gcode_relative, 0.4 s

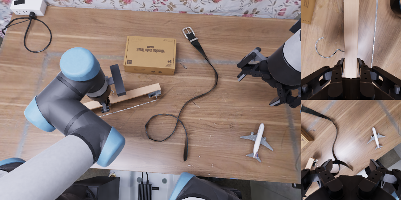R 329 -258 312, -1 0 -100, -68 -73 1, 85. L 368 161 89, 4 2 -100, -95 -30 -4, 28. Camera 153 -4 748, 31 1 -95, 2 -100 0

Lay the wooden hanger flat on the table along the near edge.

T2 G91 G1 X-62.1 Y70.2 Z-3.5 A0.2 B0.1 C-9.5 S0.0
